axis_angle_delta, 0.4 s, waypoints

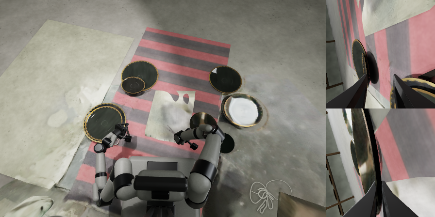R 379 -222 147, 53 -69 -50, -28 42 -87, 5. L 400 263 174, 70 -48 -53, -48 23 -85, 33. Camera -25 -8 1389, 43 1 -90, 3 -100 0

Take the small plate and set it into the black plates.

right position: 1.6 9.7 1.3; rotation: 0.09 0.01 1.00 27.8; gripper: 0.0
left position: 4.8 -10.5 2.4; rotation: -0.09 0.07 -0.99 26.2; gripper: 3.4
